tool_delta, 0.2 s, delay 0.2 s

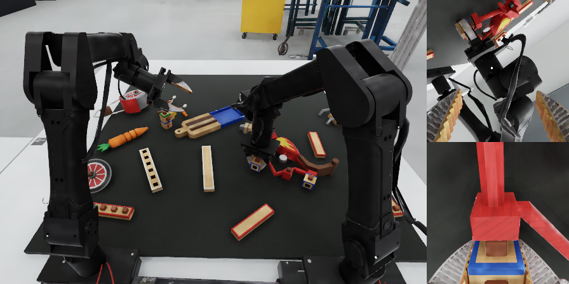R 133 530 508, 1 100 1, 86 -1 -51, 31. L -97 349 598, 89 45 -10, 36 -54 76, 59. Camera 566, -1 66 76, 100 1 0

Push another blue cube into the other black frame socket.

R501500503500500499469 L500500500500500500499
